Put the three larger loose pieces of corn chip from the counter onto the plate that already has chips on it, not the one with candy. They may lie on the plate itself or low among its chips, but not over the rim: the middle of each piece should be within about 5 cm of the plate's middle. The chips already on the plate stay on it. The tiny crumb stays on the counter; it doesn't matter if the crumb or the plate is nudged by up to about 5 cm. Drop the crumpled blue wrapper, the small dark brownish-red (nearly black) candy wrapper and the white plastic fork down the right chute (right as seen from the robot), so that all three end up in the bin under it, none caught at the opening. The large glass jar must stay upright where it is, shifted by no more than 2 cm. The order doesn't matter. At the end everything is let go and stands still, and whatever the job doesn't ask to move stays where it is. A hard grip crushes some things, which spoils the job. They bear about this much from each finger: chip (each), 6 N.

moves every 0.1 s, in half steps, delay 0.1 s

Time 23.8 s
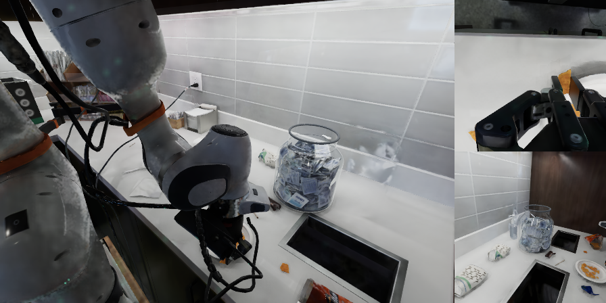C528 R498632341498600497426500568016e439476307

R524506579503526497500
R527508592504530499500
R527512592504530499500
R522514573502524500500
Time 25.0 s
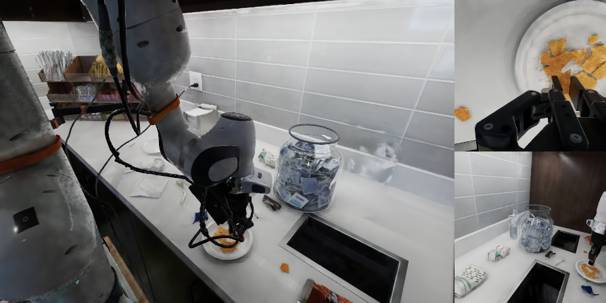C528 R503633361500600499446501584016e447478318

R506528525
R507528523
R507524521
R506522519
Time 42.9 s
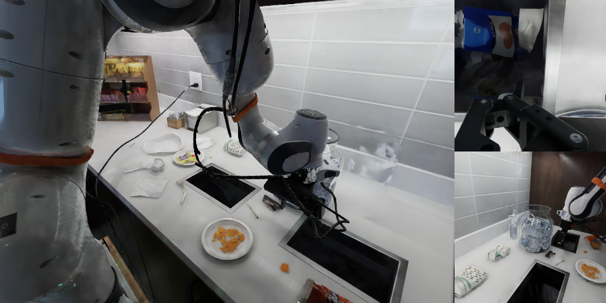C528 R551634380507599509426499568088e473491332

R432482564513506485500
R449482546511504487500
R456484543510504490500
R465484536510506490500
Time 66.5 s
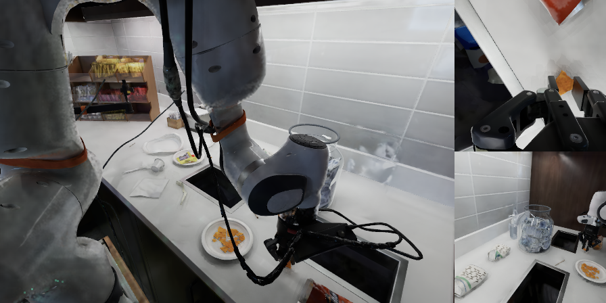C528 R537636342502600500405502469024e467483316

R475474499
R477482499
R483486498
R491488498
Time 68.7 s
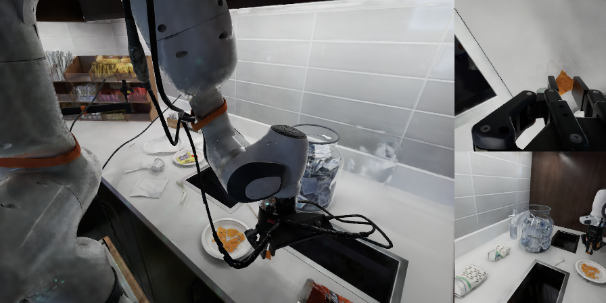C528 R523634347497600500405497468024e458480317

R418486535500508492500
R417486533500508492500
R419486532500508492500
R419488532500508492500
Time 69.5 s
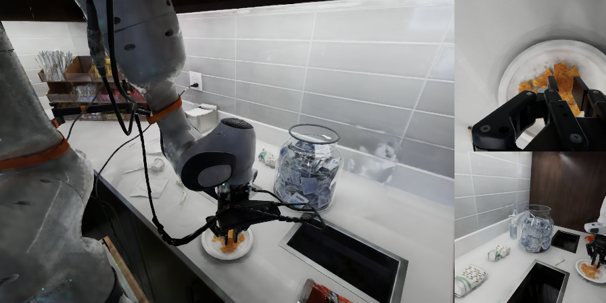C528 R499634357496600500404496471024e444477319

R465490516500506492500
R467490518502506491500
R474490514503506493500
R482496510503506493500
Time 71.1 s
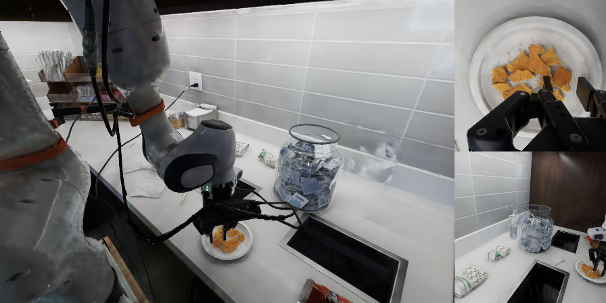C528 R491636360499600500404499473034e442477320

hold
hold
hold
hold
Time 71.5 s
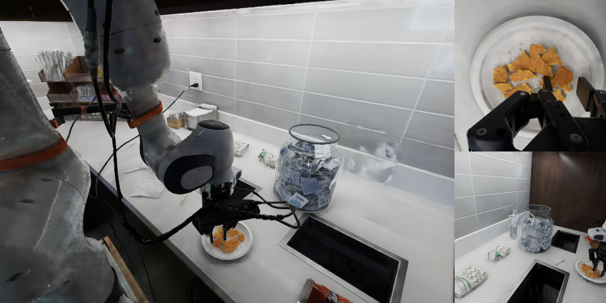C528 R491637360500600500403500474034e442477320

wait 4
R496484509
R490470519
R475468543
R463470562
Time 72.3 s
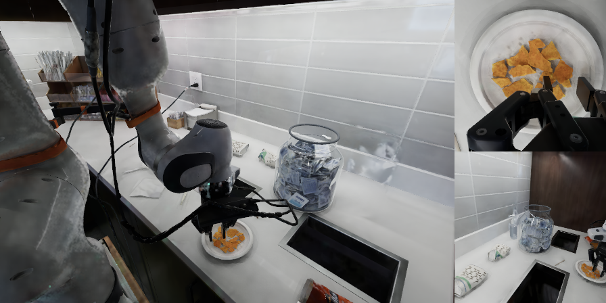C528 R490636362501600500404501473034e441477320

R453476576500502502536
R448480581499502504536
R448484581499502504533
R451486583499504504524
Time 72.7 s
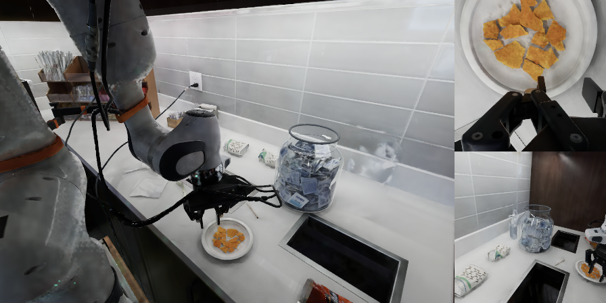C528 R484634373502600501404502472050e438477321

R451490583497502505515
R449494585497502507506
R449496585495502507500
R449496585495502507500
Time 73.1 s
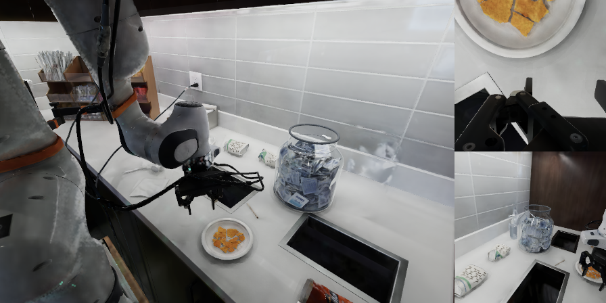C528 R477632385503600502404503473070e437477323

R451498585495502507500
R452498587495502505500
R451498585495500505500
R452498587495500505500
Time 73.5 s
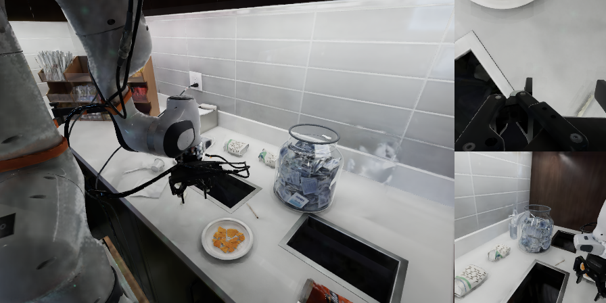C528 R469631397502600502404503473070e440478326

R452498587495502505500
R455498584495502505500
R468498560495502505500
R473498553493502506500
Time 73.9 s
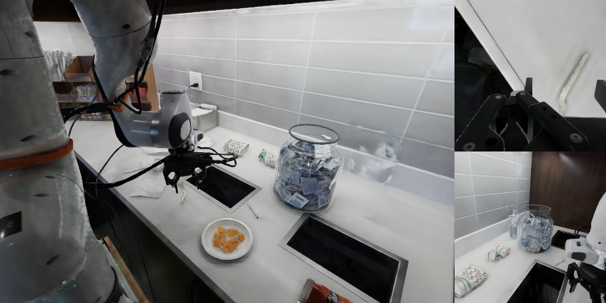C528 R462631409502600503404503473070e444480331

R478498548493502504500
R479498546495500503500
R482498541494500501500
R487498534494500501500
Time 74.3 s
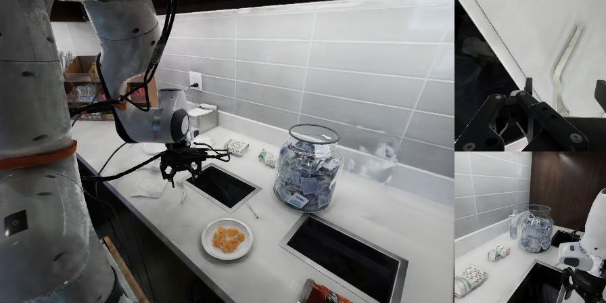C528 R457630416501600503404501473070e447482334

R494498528492502502500
R497498523494502501500
R500498520494502501500
R500498518494500499500
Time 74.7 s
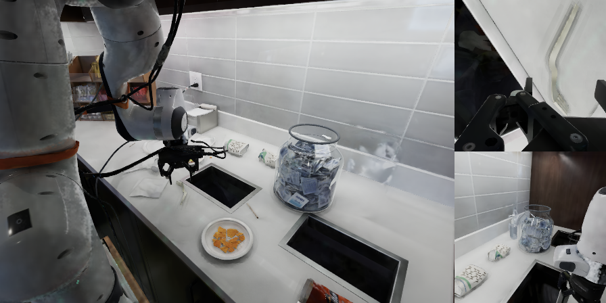C528 R455630420500600503404501474070e449483336

R500498518494500499500
R502498516494500499500
R505498511494500499500
R510498506494500499500
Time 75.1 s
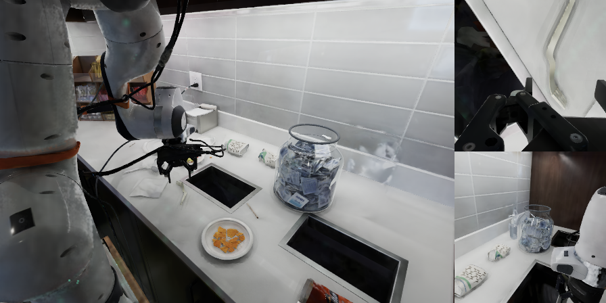C528 R453630422500600503404501473070e449483337

R511498504494500499500
R513498501494502499500
R513498501494502499500
R509498502
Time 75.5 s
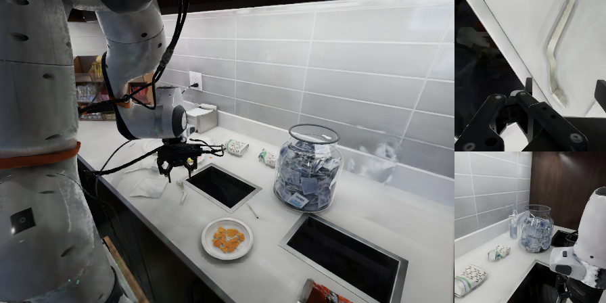C528 R453630422500600502404501474070e450484338

R505498503
hold
hold
hold
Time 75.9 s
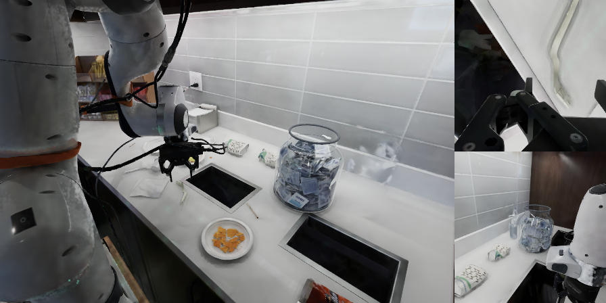C528 R454630423500600500403500474070e450484338

hold
hold
R502518502500500500460
R505538505500502500460
R503550505500502502460
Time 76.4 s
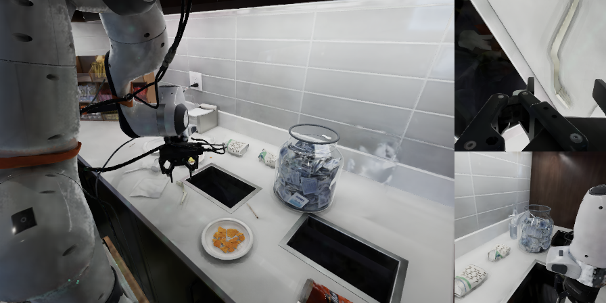C528 R455631422501600500403501474062e451485339

R500554510501502504468
R497546513503502503478
R495536515505502503487
R493524514507500503500
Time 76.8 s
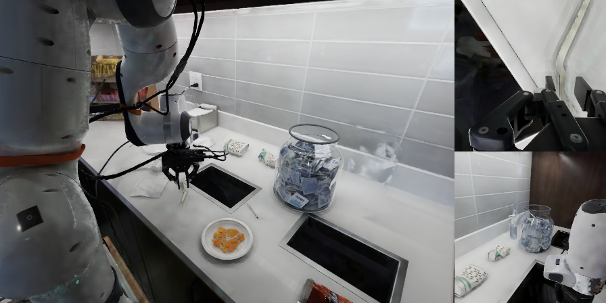C528 R456638421501600497403500475027e455488343

R494516512507500503500
R494510508507500503500
R495506505506500501500
R495504507506500501475
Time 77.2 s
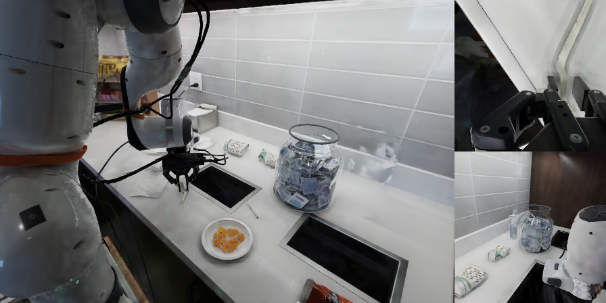C528 R455641422501600497403500475025e457489345

R495502507506500501475
R494500508507500503478
R495500507507500503488
R495500507507500503492
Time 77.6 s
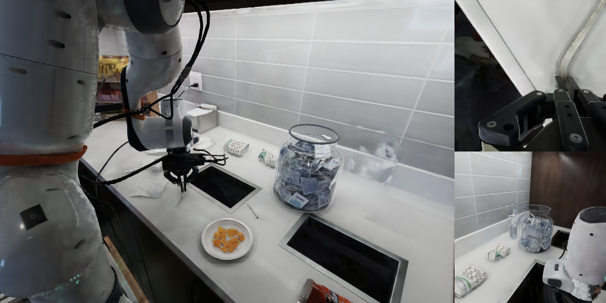C528 R455641422501600498403500475008e457489346

R495502503505500503492
R496502499502500502492
R497502495
R497502495
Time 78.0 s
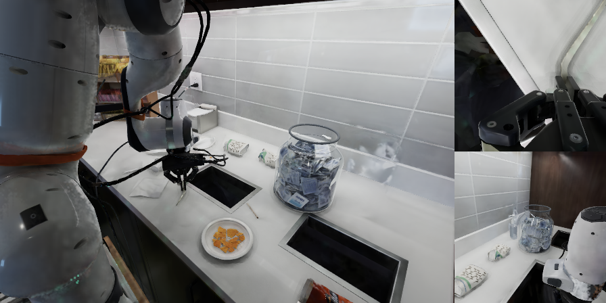C528 R455641423500600500403500475008e457490346

R499502494
R499500494
R499492494
R499484494
R501464494
R503444493
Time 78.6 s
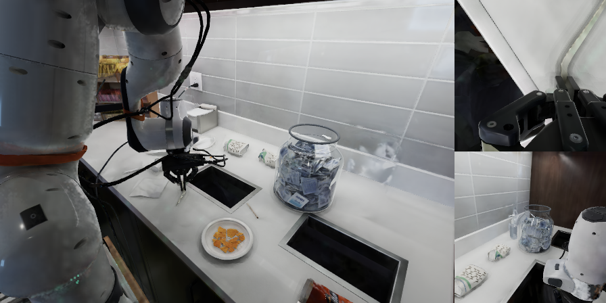C528 R455641423500600500403500475008e456489345

R510426492
R519418485
R518434482
R512452481495498497493
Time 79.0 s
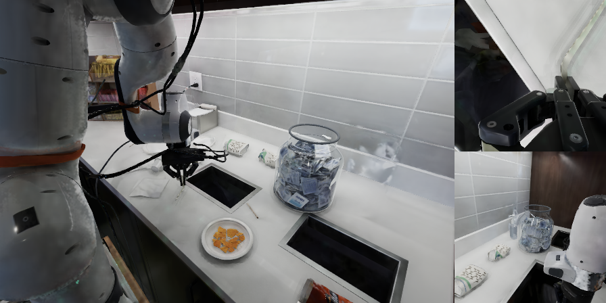C528 R455634424499600502403499476008e454486341

R506470482495498497493
R501482485494496499493
R501484487494496499493
R500484492494498499493
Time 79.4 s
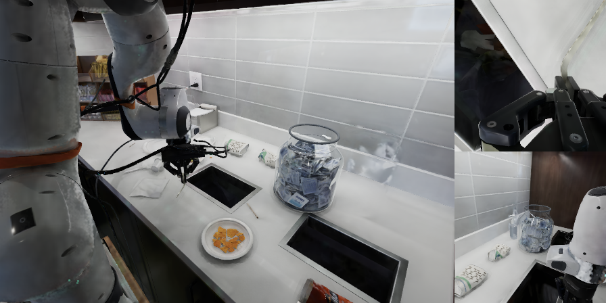C528 R456631422500600502403500476008e451484338

R503484495
R502486500
R502492502
R501496504
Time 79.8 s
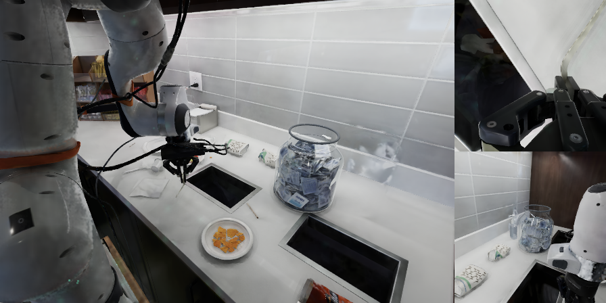C528 R456630421500600500403500475008e450483337

hold
R499502504
R499504504
R499504504
R498504502
R498504502
R498504502
R498504502
R498504502
hold
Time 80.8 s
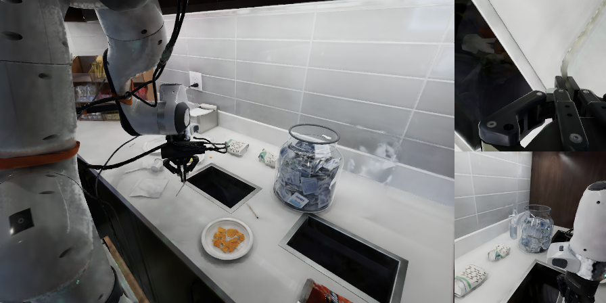C528 R457629421500600500403500475008e449483337

hold
hold
hold
hold
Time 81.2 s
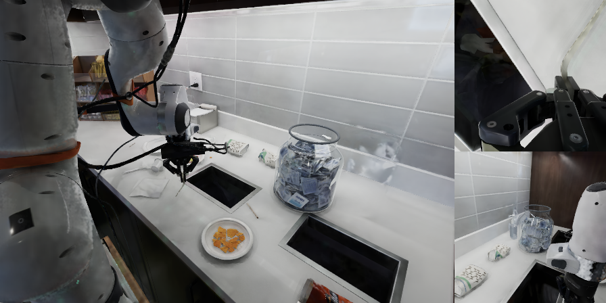C528 R456629421500600500403500475008e450484337

hold
R519500483502498500493
R536500469502494500493
R555500451502492500493
R566498436502492500493
R570496429503490497493
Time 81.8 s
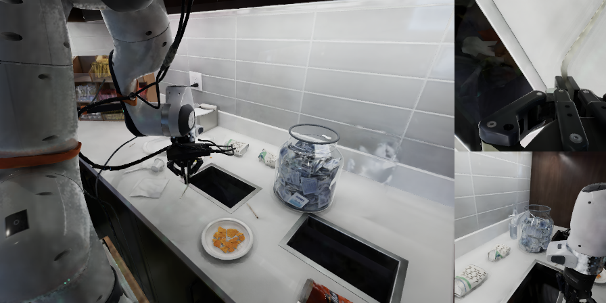C528 R461630418498600499404498473008e451483336

R572492427505490495493
R572492427505490495493
R572490427505490495493
R572490427505488495493
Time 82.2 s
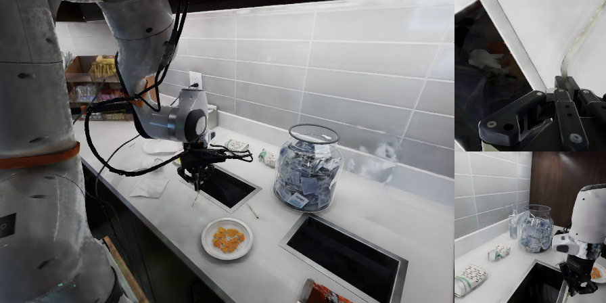C528 R472631409497600498405497469008e451482332

R574492428505488495493
R575492432506490492493
R575492434506490492493
R578494437505490493493
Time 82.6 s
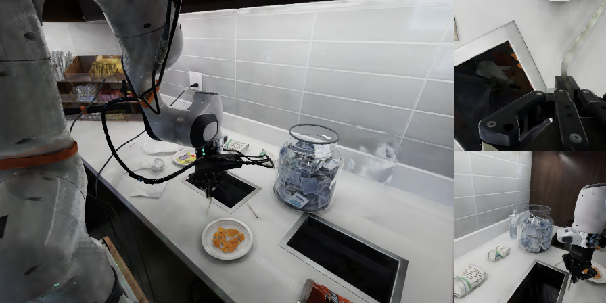C528 R483630400497600498407497464008e450481329

R579494439505490495493
R582494445505490495493
R582494447505488495493
R584494453505488495493
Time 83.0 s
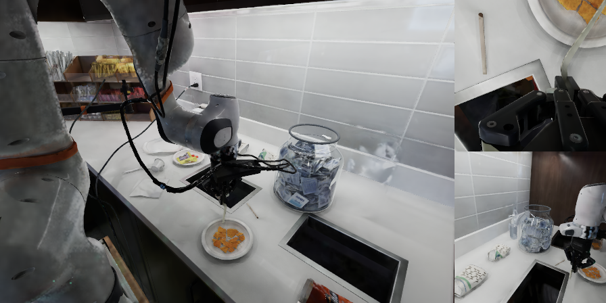C528 R495630391497600498408497460008e451480326

R585494458505488495493
R589494466505490495493
R590498472503490495493
R592502473503488497493
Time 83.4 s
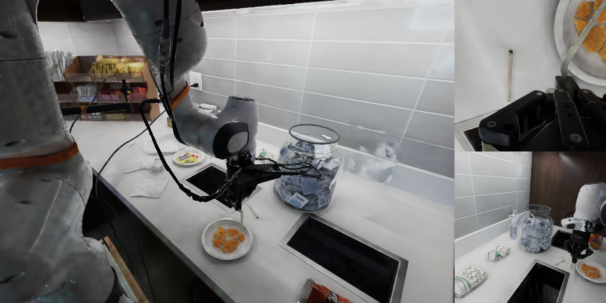C528 R508629384499600499410498456008e454480324

R595504475502488498493
R594506473500486498493
R596508470500486498493
R594508471498486500493
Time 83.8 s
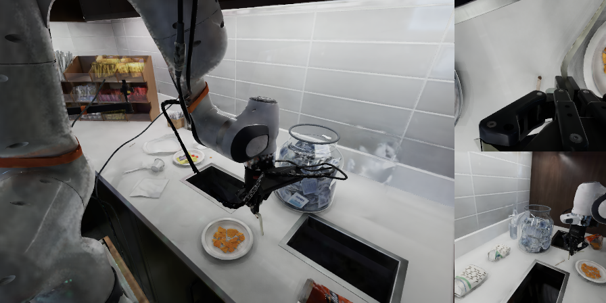C528 R521629380500600501412500452008e459482323

R594506471498486500493
R596506472498488500500
R596506472498488498500
R596506472498486498500
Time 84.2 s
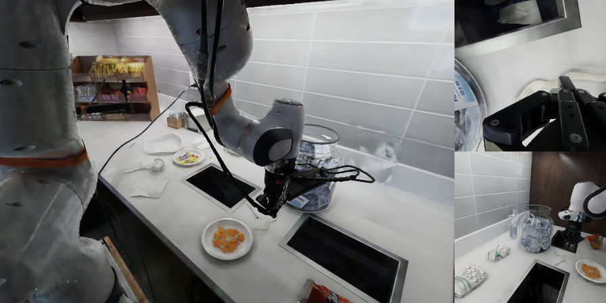C528 R535629375499600501415500448000e466484322

R500500500500500500500
R500500500500500500500
R485498505
R492496502
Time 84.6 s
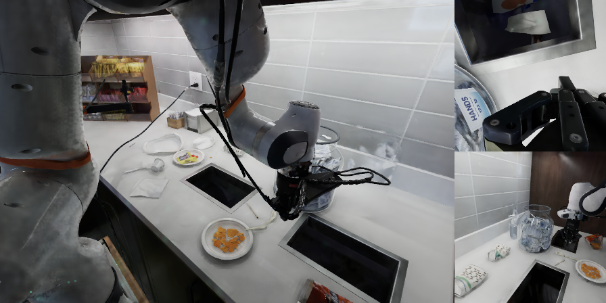C528 R541629373499600501416500446000e470486322

R494496499
R494496499
R488496501500518498540
R482496500500534498540
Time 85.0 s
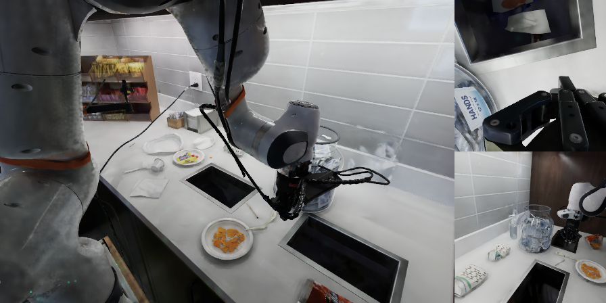C528 R540629373499600501416500446002e470486322

R478496501500546498540
R473496500500552498540
R473494498500556498540
R472492496499558496540
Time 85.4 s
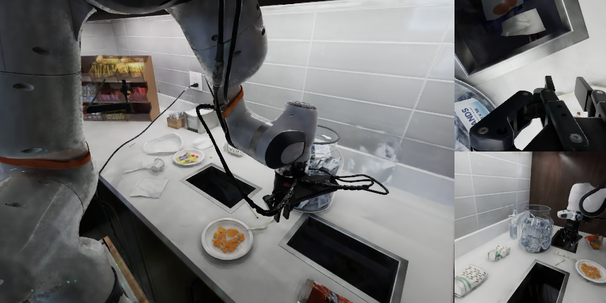C528 R539630374498600501407498464034e469486323

R472492496499558496531
R472492496501558496522
R473492498501558494514
R475492497501558494505
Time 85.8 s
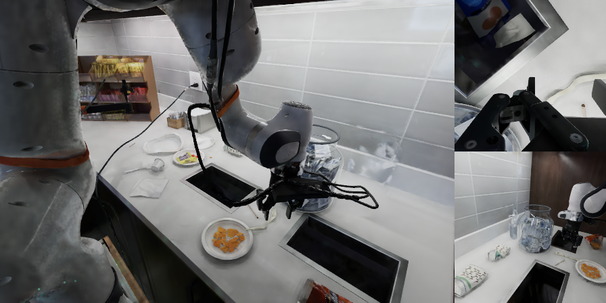C528 R535630374497600500400497492068e468485323

R475492497501558494500
R477492497503558493500
R477492497503558493500
R477492497503558493500
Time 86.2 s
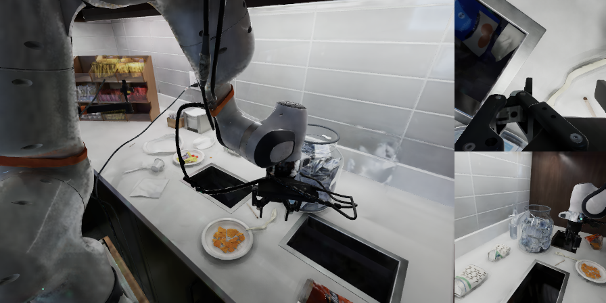C528 R533630374498600500402498519070e466484324

R477494497501558494500
R475494499501558494500
R475494499501558494500
R475494499503558493500
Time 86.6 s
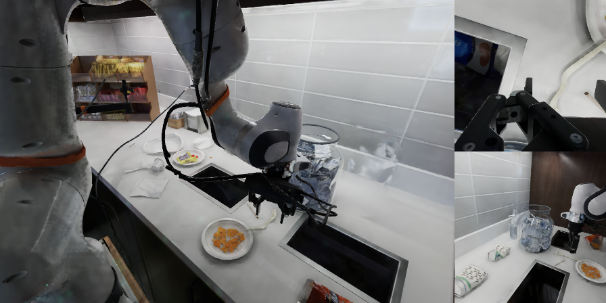C528 R530630374498600499411498546070e464484324

R475494497503558493500
R477492497503558493500
R477492497503558493500
R475492497503558493500
